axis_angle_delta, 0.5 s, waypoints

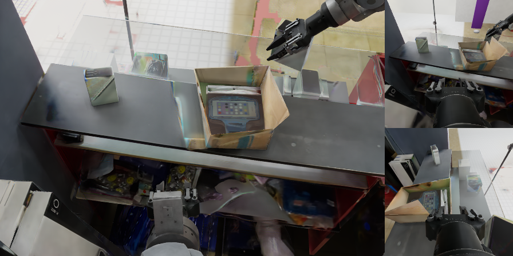R 571 -301 137, 55 44 -71, 56 -82 -7, 42. L 495 187 171, 53 -59 -61, -73 -68 2, 43. Camera 252 420 830, 37 -45 -81, -77 -64 0

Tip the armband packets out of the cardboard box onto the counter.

right position: 0.4 0.6 -0.4; rotation: 0.41 -0.49 0.77 0.8; gripper: 4.0
left position: -1.0 0.0 0.1; rotation: -0.22 0.14 -0.96 0.7; gripper: 4.1
